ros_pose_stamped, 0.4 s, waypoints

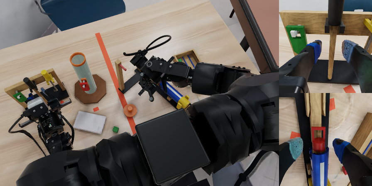R 305 -145 39, 26 -25 -93, 36 -87 34, 46. L 377 254 107, 99 15 0, 15 -99 0, 31. Camera -46 67 798, 39 -16 -91, -37 -93 0
right_pose: {position: {x: 0.3052, y: -0.1451, z: 0.0390}, orientation: {x: 0.961, y: 0.204, z: 0.104, w: 0.154}}
right_gripper: {position: 0.0460}
left_pose: {position: {x: 0.3767, y: 0.2538, z: 0.1074}, orientation: {x: -0.705, y: -0.054, z: -0.706, w: 0.051}}
left_gripper: {position: 0.0308}

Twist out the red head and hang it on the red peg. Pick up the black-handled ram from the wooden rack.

right_pose: {position: {x: 0.3053, y: -0.1449, z: 0.0367}, orientation: {x: 0.963, y: 0.200, z: 0.102, w: 0.152}}
right_gripper: {position: 0.0012}
left_pose: {position: {x: 0.3799, y: 0.2532, z: 0.1065}, orientation: {x: -0.706, y: -0.051, z: -0.704, w: 0.049}}
left_gripper: {position: 0.0000}
